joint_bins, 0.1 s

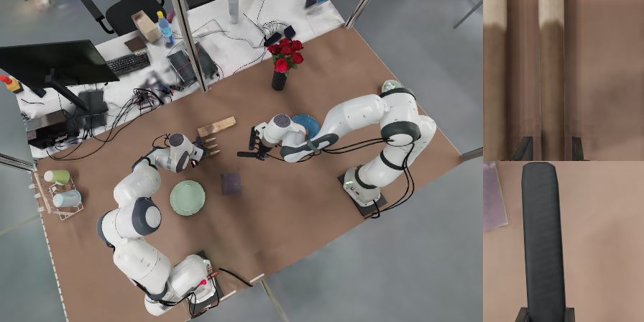R joints 11 16 37 -129 -3 153 -6, 375 -67 128, 1 23 -97, 80 -58 -12, 26. L joints 11 39 -36 -114 33 144 50, 553 263 23, 0 -6 -100, -100 7 0, 32. Camera 56 210 1343, 26 -14 -96, -46 -89 0

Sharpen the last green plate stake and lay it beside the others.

136 132 120 125 115 138 138 0 131 126 125 128 126 126 129 92
